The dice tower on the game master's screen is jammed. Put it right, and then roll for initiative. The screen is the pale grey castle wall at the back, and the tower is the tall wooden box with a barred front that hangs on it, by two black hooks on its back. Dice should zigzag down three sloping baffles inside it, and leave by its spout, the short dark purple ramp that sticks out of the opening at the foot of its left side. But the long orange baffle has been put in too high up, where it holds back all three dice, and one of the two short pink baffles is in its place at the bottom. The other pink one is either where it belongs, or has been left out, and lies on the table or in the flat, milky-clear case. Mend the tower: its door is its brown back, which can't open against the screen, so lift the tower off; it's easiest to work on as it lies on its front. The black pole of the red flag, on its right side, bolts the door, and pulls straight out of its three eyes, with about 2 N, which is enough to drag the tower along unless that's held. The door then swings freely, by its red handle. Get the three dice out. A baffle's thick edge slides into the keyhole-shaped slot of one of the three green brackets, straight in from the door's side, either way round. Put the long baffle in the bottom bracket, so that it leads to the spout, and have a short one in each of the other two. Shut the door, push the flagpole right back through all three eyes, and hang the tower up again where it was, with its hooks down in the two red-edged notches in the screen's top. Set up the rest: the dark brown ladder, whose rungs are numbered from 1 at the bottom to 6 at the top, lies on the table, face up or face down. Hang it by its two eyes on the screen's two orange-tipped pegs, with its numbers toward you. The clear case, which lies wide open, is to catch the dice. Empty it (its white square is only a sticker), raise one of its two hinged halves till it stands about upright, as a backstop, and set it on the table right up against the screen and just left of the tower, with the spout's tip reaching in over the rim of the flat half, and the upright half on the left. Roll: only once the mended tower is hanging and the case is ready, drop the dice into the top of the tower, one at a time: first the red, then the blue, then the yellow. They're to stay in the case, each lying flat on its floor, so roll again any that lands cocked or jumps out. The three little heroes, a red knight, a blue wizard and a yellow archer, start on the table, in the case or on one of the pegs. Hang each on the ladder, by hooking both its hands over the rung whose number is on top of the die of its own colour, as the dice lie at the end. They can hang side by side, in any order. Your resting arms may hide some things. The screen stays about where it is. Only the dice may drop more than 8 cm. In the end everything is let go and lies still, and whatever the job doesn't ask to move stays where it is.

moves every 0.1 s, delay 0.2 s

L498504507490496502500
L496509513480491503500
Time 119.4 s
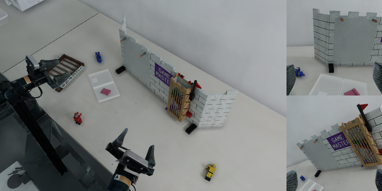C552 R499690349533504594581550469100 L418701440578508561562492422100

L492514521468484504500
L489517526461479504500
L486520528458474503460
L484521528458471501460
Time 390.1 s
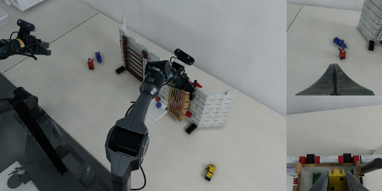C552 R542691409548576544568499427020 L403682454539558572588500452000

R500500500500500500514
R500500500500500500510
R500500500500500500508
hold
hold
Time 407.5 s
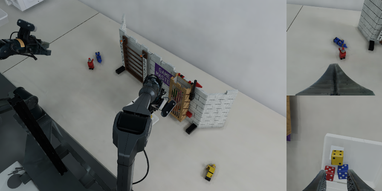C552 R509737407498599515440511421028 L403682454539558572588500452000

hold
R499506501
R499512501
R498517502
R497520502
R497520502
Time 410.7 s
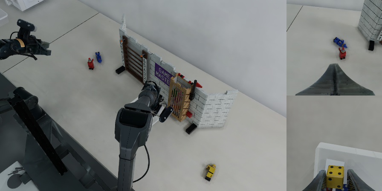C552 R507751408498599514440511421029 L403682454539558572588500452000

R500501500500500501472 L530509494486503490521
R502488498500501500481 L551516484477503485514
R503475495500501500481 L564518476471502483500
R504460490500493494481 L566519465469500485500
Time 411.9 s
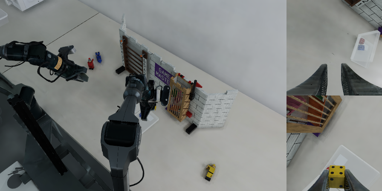C552 R513719402535590525494528404020 L446703417553583519584454470020

R531424491500473457490 L548524444504504504500
R540431499500473458490 L558524455513508504500
R546438505501474459490 L564525464520511504500
R543452511500476465490 L567529475526514504500
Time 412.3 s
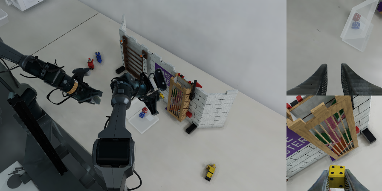C552 R522697399560569541536522409020 L461713398547586519586461466020

R538463513499478469490 L567532483529516504500
R527473510498483477490 L560535490528516504500
R519479507498487482490 L553536493527515504500
R511484503499492489490 L542531494523513503500
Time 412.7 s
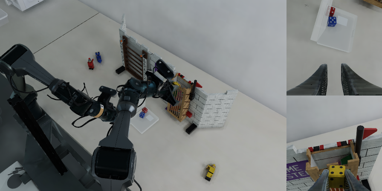C552 R534686403567549556562505422020 L483726389547581534579478443020

R506487500500496493490 L534527495520511503500
R504489498501498496490 L524519497515508502500
R504490498501499497490 L517512499512506501500
R504490498501500497490 L509504501508503500500
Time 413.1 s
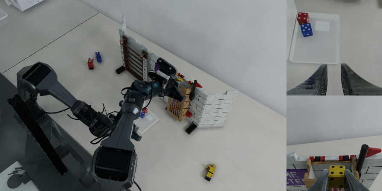C552 R536685404566545560567500426020 L496738386550575543570494429020

R504490498501500497490 L504498502505501500500
R503491498 L501495503503500500500
R502493498 L500494503
R502496499 L500494503
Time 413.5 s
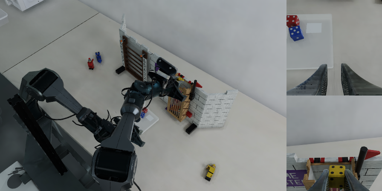C552 R537683404567544560568499426020 L498740386551573545568498427020

R501498500 L500494503
L500495502
L500497501
L500497500
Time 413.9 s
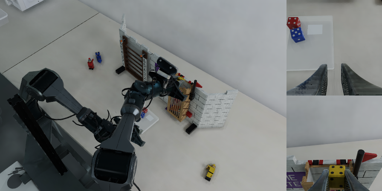C552 R537683404567543561568498426020 L498739386550573547569499427020

L500498500
hold
L507506507
L514514514
L517519516
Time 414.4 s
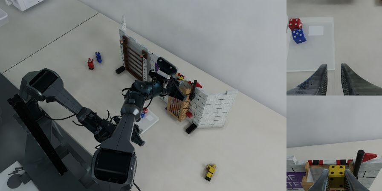C552 R537683404567543561568499426020 L498739386550572547568500427020

L518523517
L515521513
L513518509
L511515507
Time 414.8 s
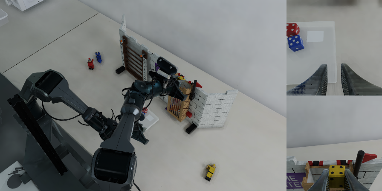C552 R537682404567543561568499426020 L503744391550572548568501427020

L510514507
L508511505
L505508503
L503505501
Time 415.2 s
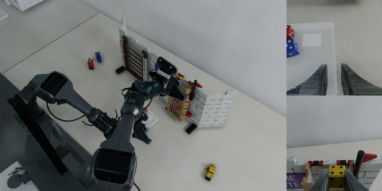C552 R537682404567543561568499426020 L505748393550572548568501426020

L503504501
L503504501
L502505501
L501504501
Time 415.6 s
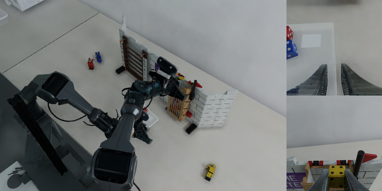C552 R537682404567543561568499426020 L506748393551572547568501426020

L501503501
hold
hold
hold
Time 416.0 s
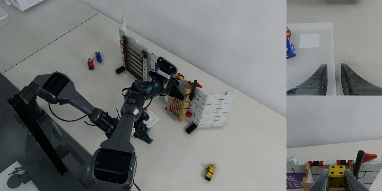C552 R537682404567543561568499426020 L506749394551572547568500426020

hold
hold
L499500500500500499480
L500500500500500499480
L499500500500500500492
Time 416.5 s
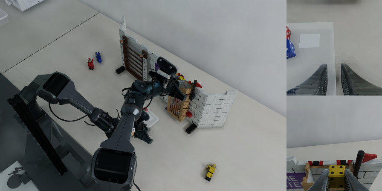C552 R537682404567543561568499426020 L506749394551572547568500427008

hold
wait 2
L503500504
L509500508
L514499512
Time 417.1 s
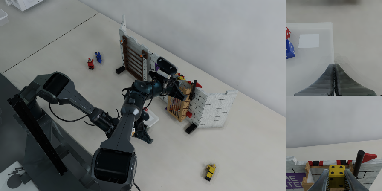C552 R537682404567543561568499426020 L506749394551572547568499427002

L517499514
L518499514
L518499514
L518499514
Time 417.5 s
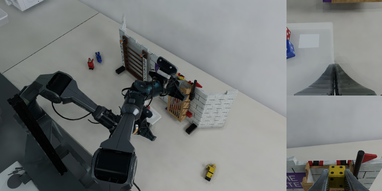C552 R537682404567543561568499426020 L511749398551572547568500427002

L518498514
L518499513
L518499513
L517499512
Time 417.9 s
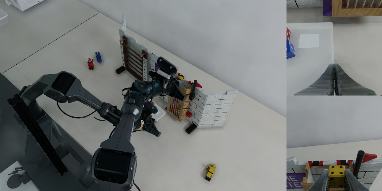C552 R537682404567543561568499426020 L516749403550572547568500427002

L515498511
L510499507
L506499503
L504499500
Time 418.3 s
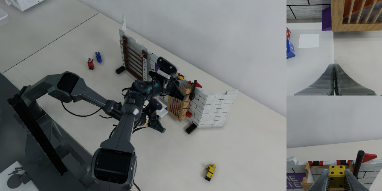C552 R537682404567543561568499426020 L520749407550573547568500427002

L503499499
L503499499
L503499499
L503499499
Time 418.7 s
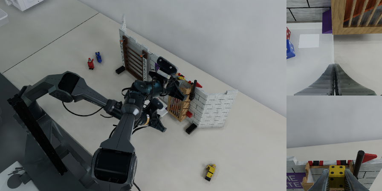C552 R537682404567543561568499426020 L520749407550573547568500427002

hold
hold
hold
hold
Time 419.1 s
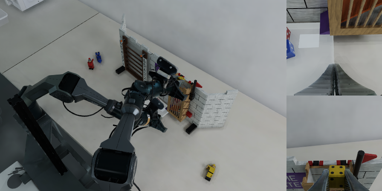C552 R537682404567543561568499426020 L521749407551573547568500427002

R504506504 L502499502
R507512507 L504499504
R511518510 L506499506
R512522511 L507500506
R510521510 L506500506
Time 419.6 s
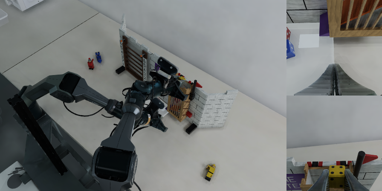C552 R539684405568542560567498426020 L522749407551573546568499427002

R508520508 L505500505
R505515504 L503500503
R503511501 L502500502
R501509499
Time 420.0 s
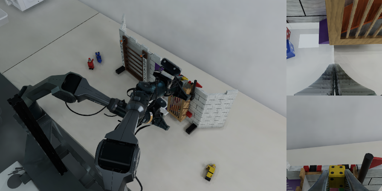C552 R541688409568541561567499426020 L524749409551573546568499427002

R500508499 L500500502
R500508499 L500500502
R500508499 L500500502
R500507499 L500500502
R500505500 L500500502
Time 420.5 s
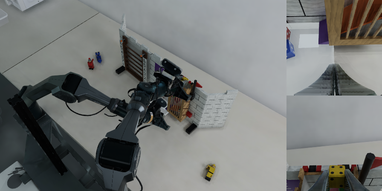C552 R542689409567542561568499426020 L524749409550573546568499427002

R500503500 L500500502
hold
hold
hold
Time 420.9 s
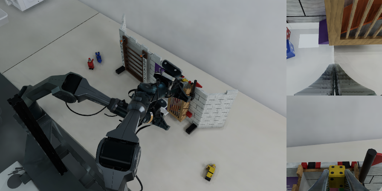C552 R542690408567543561568498426020 L524749409550573546568499427002

hold
L500500502501500500517
L500500502500500500517
L500500501500500500512
L500500497
L500500494
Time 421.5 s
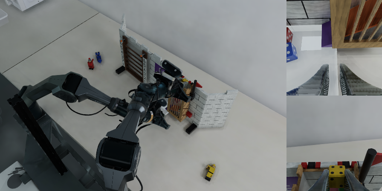C552 R542690408567543561568498426020 L524749411550572547569500428017

L500500494
L500500495
L492489488
L484478480
L471464480500501502500
L462454485500501503500
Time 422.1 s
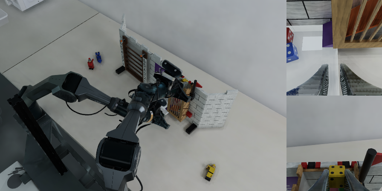C552 R542690408567543561568498426020 L523747409551573547568500426017

L447452503500502507500
L437453518500504511500
L428459523500505514500
L424464526499506514500
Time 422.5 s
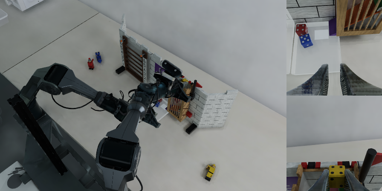C552 R542690408567543561568498426020 L508732405549575544564503423017

R500500500500500500514 L420472524499506514500
R500500500500500500510 L417478521498507513500
R489491491500500500508 L416484522497507512500
R478481482 L416488524496506510500
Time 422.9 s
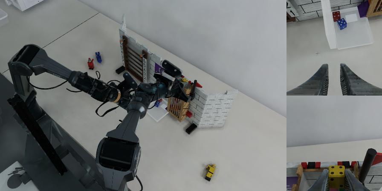C552 R542690408567543561568498426030 L484720412541582540556511418017

R467498485494497505500 L421487532496502506500
R460518492489494509500 L425484539495498503500
R461549503483492513500 L433477548495492498500
R462568511480491516500 L439473552496489495500
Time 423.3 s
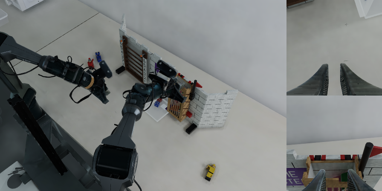C552 R534690405563547561570499429030 L458714422537586534552511415017

R464575514479490516500 L443469553498486491500
R464575514480490516500 L445466552500485488500
R466559514486490515500 L441465546503483486500
R468546514490491513500 L437464540506482485500
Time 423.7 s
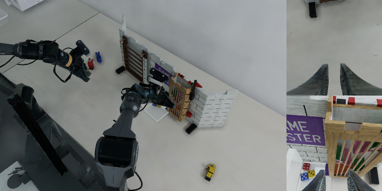C552 R523714407548571551576494435030 L439703441540583538565503424017

R474530512494493510500 L437466530509482486500
R479520511497495507500 L438468522511483488500
R487509509499497504500 L446474511512485491500
R491501508501498502500 L453479504512487493500
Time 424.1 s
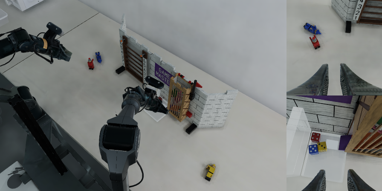C552 R516728408536582545581497441030 L418690454544571555580498440017

R494496508502498501500 L466485499510490495500
R495495507502498501500 L476491498508493497500
R495495507502498501500 L488497497504496498500
R495495507 L495500498
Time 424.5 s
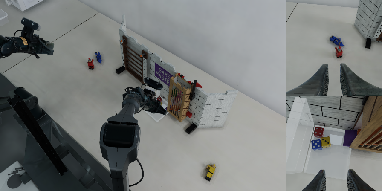C552 R515729409535583544581497442030 L405682455540559570587501450017

R496496505 L499502499
R497498503 L499502500
R498499501 L499502500
L500502499
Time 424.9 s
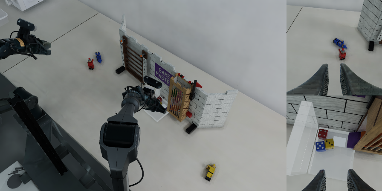C552 R514728410533582546582499443030 L404682454539557572588500452017

hold
hold
hold
hold
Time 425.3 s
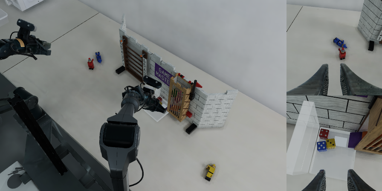C552 R513728410533582546582499443030 L404682454539558572588500452017

hold
hold
hold
hold
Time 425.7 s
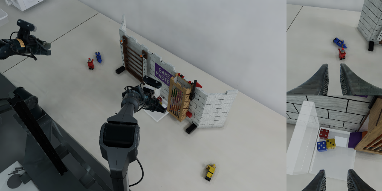C552 R513728410533582546582499443030 L403682454539557572588499452017

R511501489498501499525
R521503477495502499525
R532506457490503498513
R541509441487505498500
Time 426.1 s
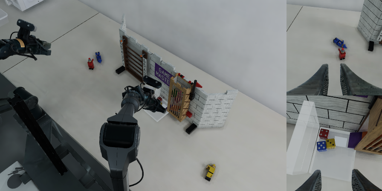C552 R515728409534583545582497443053 L404682454539557572588500452017

R541511428484505499500
R538513422482505500500
R532514419481504503500
R528514418481504504500
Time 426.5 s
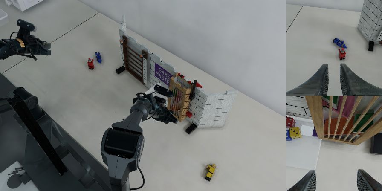C552 R528730391537587533580489441054 L404682454539557572588500452017

R529514419480503507500
R532513421480502510500
R541512428481501513500
R547510436482500516500
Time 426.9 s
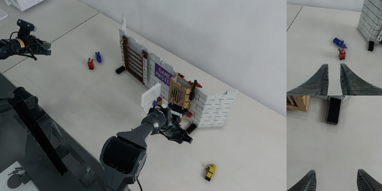C552 R539733367532594514579482441054 L404682454539557572588500452017

R549508449487498517500
R548508458491497518500
R538509465496496517500
R530508469499496516500
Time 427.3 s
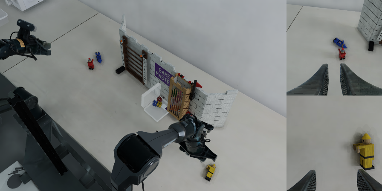C552 R557735350517598500582486444054 L404682454539557572588500452017

R518507475500497513500
R512506481500498510500
R503505488500499507500
R499503493499500505500
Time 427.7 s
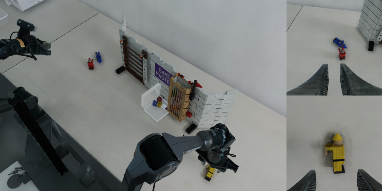C552 R567737342505600501585496447054 L403682454539557572588500452017

R496502495499500504500
R496502496499501503500
R495503495499501503500
R495503495499501503500
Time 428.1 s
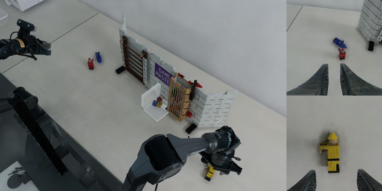C552 R568737342504600501586497448054 L403682454539557572588500452017

R496503496
R496502497
R497502498
R499501499
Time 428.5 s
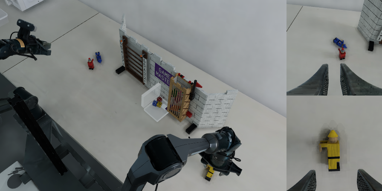C552 R567737341502600501585499448054 L403682454539557572588500452017

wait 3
R498514501500499500500
R498527503500497500500
R498534503500497500500
R502535505501497498500
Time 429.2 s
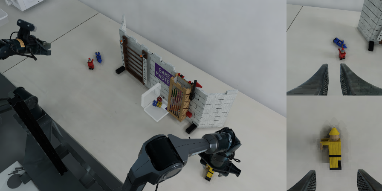C552 R565740340499600499586500448054 L403682454539557572588500452017

R504528504502499497500
R505523503502500497500
R505513503
R505506503
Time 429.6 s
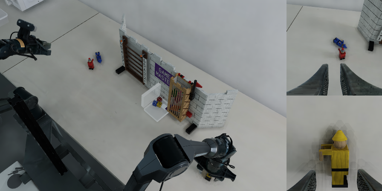C552 R565751340499600500586501450054 L403682454539557572588500452017

R504501502
R504500502
R504500502
R504500502
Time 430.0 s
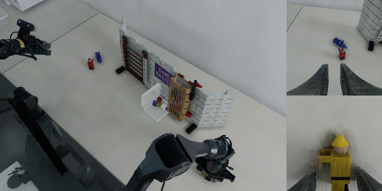C552 R565752340499600500586501450054 L403682454539557572588500452017

R503500501
hold
hold
hold
